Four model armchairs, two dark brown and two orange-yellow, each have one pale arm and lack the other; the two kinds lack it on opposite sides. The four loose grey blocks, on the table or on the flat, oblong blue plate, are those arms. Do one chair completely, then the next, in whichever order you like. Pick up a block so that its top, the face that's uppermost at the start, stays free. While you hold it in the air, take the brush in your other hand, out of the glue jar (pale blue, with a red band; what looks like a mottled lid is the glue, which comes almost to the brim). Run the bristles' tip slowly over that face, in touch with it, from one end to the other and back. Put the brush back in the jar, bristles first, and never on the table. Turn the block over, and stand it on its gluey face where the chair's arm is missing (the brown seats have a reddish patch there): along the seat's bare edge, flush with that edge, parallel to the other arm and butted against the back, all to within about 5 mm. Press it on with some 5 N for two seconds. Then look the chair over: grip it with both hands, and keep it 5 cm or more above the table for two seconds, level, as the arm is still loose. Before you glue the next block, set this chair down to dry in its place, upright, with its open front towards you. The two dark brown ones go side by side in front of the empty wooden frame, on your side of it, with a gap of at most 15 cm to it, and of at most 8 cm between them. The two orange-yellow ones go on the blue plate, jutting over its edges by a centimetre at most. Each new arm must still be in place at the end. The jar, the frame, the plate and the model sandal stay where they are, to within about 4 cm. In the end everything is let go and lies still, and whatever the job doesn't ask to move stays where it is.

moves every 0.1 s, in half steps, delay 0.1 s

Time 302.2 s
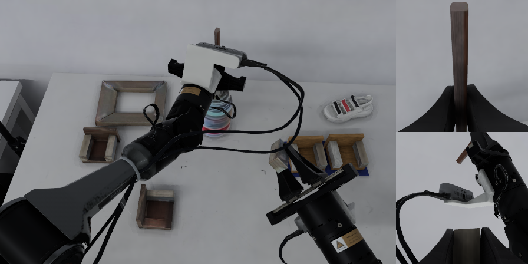C556 R537611319456486589432570477017 L515616381533509594594497467007

L501424448460530442494
L498438432452536433494
L495446414441536425494
L494454400433536424494
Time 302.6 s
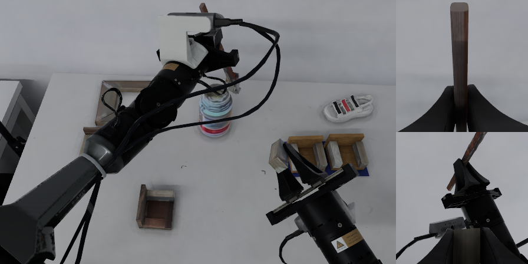C556 R537611319456486589432570477017 L512602373547513587582457462007

L491470388428534432494
L491484382422534441494
L492502402435526458494
L497512424446520469495
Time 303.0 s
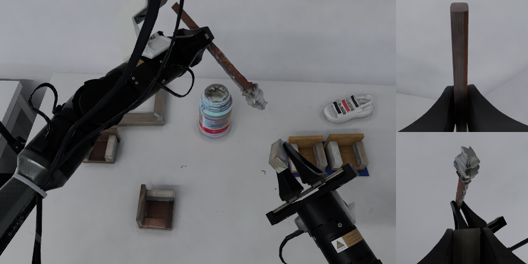C556 R537611319456486589432570477017 L507592356563519575555421474007

L505522456463514484494
L511528477476512493494
L515530489482510497494
L516530493486508499495
